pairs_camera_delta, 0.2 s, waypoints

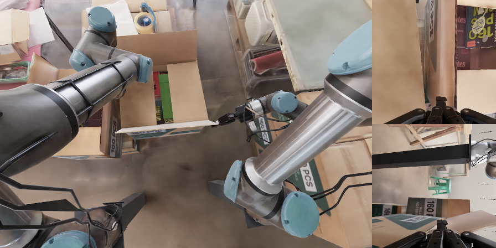R 123 3 827, -92 35 16, -22 -16 -96, 0. L -338 -226 809, -31 25 92, -95 -4 -31, 0. Camera 1156, 8 -26 -96

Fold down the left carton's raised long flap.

R: position x=-3 y=-24 z=-1 rotation rx=+0.6 ry=+1.8 rz=+0.6 grip=+1 | L: position x=-24 y=+1 z=-3 rotation rx=-0.1 ry=-0.1 rz=+0.1
